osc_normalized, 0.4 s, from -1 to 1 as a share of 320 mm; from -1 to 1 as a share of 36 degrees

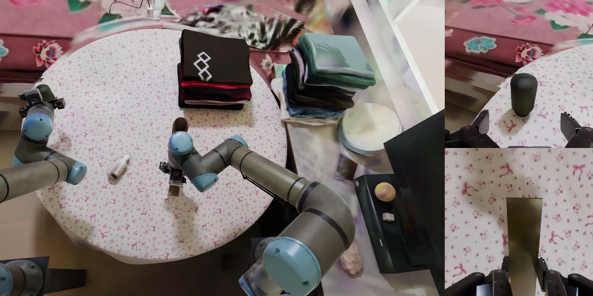R 345 -75 66, 0 -1 -100, 18 98 -1, 35. L 648 436 102, 72 26 -64, 34 -94 0, 87. Camera -8 2 1128, 39 -24 -89, -10 -97 21

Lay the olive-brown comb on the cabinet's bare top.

[0.162, -0.197, -0.007, 0.001, 0.001, -0.019, 1.00, 0.000, 0.000, 0.000, 0.000, 0.000, 0.000, -1.00]
